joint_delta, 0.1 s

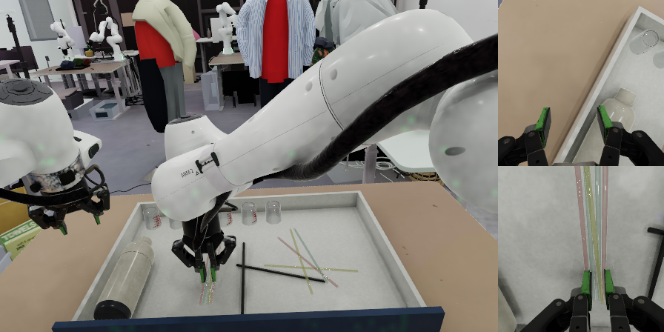R joints 39 28 11 -97 -3 121 48, 433 78 37, -7 0 -100, 5 -100 0, 13. L joints -50 -29 34 -147 47 131 -76, 469 341 158, 37 20 -91, 49 -87 0, 55. Camera -97 -48 556, 89 4 -45, 1 -100 -7

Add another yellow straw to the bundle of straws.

R493461500475504489489501
